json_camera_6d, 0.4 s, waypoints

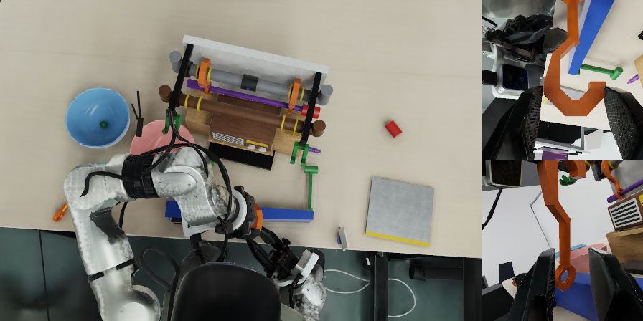R 24 140 846, -63 -72 -28, 54 -67 51, 25. L 18 97 774, 41 24 88, -15 -93 33, 47. Camera 940, 0 -26 -97
{"right": {"position": [0.024, 0.140, 0.846], "rotation": [0.555, -0.169, -0.815, 0.542, -0.670, 0.508], "gripper": 0.025}, "left": {"position": [0.018, 0.097, 0.774], "rotation": [-0.901, 0.268, 0.341, -0.154, -0.933, 0.326], "gripper": 0.047}}

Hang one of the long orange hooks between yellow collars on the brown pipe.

{"right": {"position": [0.002, 0.124, 0.839], "rotation": [0.554, -0.178, -0.813, 0.538, -0.669, 0.513], "gripper": 0.024}, "left": {"position": [0.018, 0.097, 0.774], "rotation": [-0.901, 0.268, 0.340, -0.154, -0.933, 0.326], "gripper": 0.034}}
